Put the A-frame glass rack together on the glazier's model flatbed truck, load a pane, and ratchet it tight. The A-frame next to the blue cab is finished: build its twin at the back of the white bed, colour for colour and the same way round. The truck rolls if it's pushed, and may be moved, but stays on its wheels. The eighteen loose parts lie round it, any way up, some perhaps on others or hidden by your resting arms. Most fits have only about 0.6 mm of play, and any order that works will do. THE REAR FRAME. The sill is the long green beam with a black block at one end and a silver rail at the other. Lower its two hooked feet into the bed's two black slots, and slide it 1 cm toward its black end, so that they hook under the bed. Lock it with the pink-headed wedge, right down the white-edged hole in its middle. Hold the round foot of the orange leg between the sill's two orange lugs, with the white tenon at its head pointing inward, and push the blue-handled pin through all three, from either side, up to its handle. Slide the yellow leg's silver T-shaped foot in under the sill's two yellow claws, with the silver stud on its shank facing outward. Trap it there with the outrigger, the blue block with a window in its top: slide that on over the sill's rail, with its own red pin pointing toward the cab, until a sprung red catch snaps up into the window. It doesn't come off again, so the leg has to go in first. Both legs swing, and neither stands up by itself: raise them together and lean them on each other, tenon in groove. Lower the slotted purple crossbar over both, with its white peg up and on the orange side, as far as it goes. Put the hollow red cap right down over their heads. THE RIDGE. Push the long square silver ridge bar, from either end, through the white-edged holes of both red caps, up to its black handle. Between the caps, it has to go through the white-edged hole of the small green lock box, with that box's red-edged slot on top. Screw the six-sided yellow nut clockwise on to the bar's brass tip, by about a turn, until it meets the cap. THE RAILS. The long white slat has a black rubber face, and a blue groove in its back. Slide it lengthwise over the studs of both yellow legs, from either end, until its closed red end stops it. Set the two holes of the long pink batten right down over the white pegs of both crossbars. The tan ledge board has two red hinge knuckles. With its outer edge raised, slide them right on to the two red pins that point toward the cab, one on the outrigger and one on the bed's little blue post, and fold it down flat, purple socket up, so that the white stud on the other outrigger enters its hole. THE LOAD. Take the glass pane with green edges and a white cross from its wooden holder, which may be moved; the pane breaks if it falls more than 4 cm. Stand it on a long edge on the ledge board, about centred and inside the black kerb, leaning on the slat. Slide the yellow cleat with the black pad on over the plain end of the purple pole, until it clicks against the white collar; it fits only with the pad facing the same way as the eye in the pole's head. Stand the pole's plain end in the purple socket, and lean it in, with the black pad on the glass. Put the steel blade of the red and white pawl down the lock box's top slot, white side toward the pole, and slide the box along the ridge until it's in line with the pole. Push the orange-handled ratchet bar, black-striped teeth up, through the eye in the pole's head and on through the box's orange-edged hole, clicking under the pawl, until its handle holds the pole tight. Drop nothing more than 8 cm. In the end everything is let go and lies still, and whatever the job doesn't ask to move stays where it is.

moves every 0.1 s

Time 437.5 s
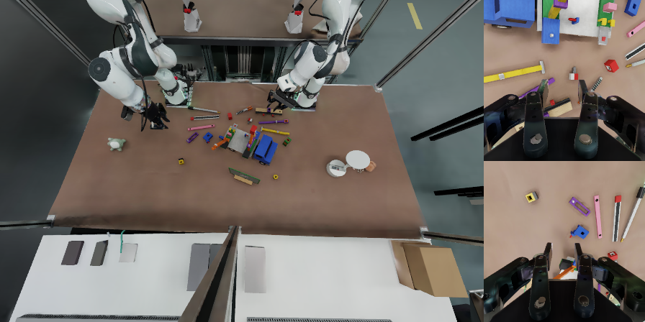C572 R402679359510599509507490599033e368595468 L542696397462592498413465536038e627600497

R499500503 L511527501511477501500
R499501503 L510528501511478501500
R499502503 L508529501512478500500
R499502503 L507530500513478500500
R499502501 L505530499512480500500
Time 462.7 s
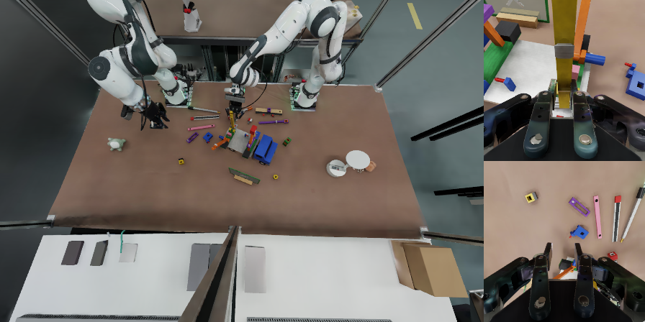C572 R401678359510599509507491599033e368595469 L483731393482560422402498521016e581610456

L504502504500499497490
L504502504
L503502503
L503501501
L502502500
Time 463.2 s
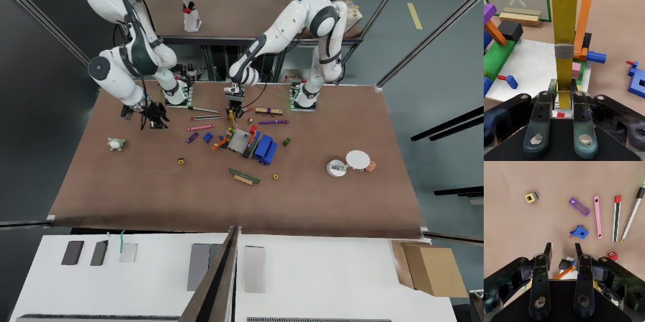C572 R401678359510599509507491599033e368595469 L484731394484560422402500520016e580610456

L502502499
L502502499
L502502499
L502502499
L501502497
L500502495
L499501493
L498501491
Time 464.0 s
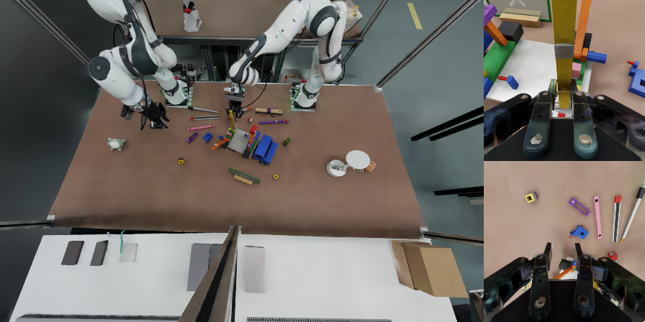C572 R401678359510599509507491599033e368595469 L484731394484560422402501520016e580610457

L496502492
L494502494
L492502495
L491502496
L489502496
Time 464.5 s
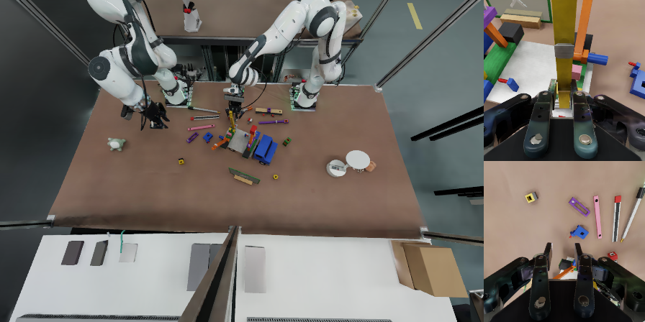C572 R401678359510599509507491599033e368595469 L484731393485561422402502520016e580611456

L488502497
L489502497500504501490
L491502497500508501490
L492502497501511502490
L493502497501513502490
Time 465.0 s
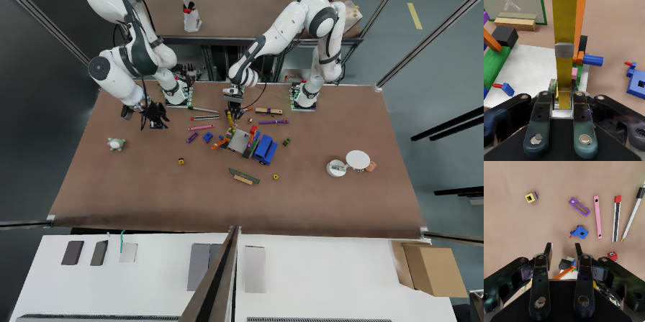C572 R401678359510599509507491599033e368595469 L482731392482560422403503525016e580611456

L496502497501514502490
L497502498502515502490
L498502498502515503490
L499502498503514503490
L500502498503510503490
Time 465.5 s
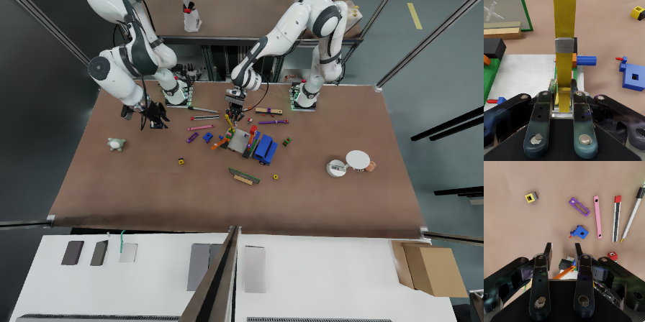C572 R401678359510599509507491599033e368595469 L481731390470560426409504540016e582610455

L500502497503506503490
L500501498502504503490
L501501500502502503490
L501501500502502503490
L501501501502502503490
L501501501502502503490
L501501500502502503490
L501500500502501503490
L501500498502501503490
L501499496502501503490
L501499496502501503490
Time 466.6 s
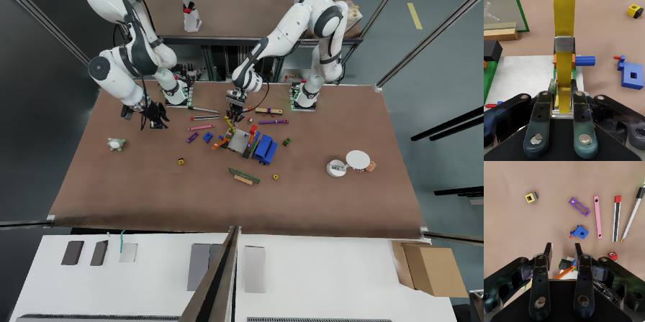C572 R401678359510599509507491599033e368595469 L481731389468561427410504543016e582610454

L501499496502501503490
L501499497501501503490
L501499497501501503490
L501499497501501503490
L501499497501501503490
L501499497501501503490
L501499497501501503490
R510506501500504495500 L501499498500501503490
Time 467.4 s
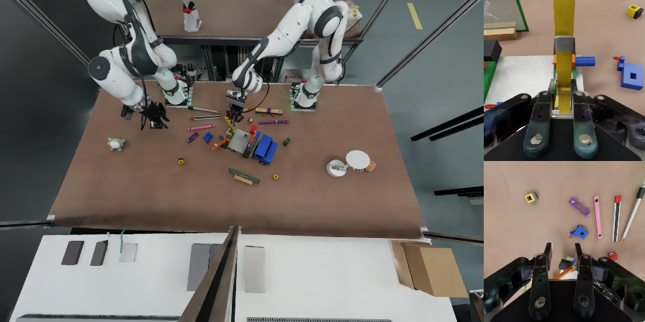C572 R401678359510599509507491599033e368595469 L481731388468561427410503543016e582610453

R519511502499509491500 L501500500499501503490
R526521502498514487500
R528531503497517484500
R528537506497518483500 L502500501
R526538508498519482500 L502499501
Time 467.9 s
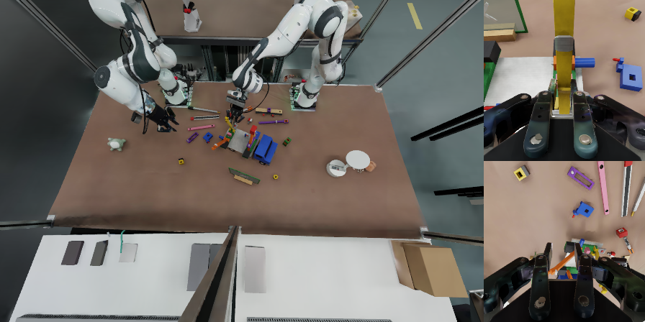C572 R412686358530595505520488597033e368595469 L481731388466560427410502543016e582610453

R524535510498519481500 L502500501
R523532511498519481500 L502500501
R522530512498517480500 L502499501
R521529512498515480500 L502499501
R519529512498514480500 L502500501
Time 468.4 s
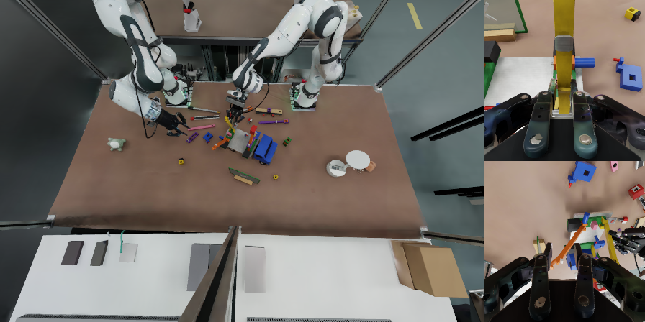C572 R424697359556583496537479590033e367595469 L481731388466560427410502544016e582610453

R518530511499514480500 L502500501
R517531509500514480500 L502499501
R517534508501513481500 L502499502
R517536507502512481500 L502499502
R517538506503512481500 L502500502
